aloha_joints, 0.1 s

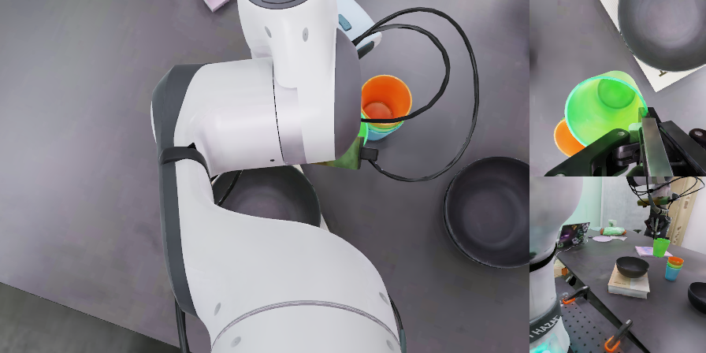R joints 9 17 3 -110 -11 124 14, 596 96 233, -1 -14 -99, -7 99 -14, 3. Camera 335 88 1061, 21 5 -98, 25 -97 0
[0.151, 0.302, 0.058, -1.915, -0.198, 2.162, 0.247, 0.03]

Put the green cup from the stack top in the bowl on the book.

[0.185, 0.199, 0.079, -2.074, -0.201, 2.229, 0.321, 0.00]
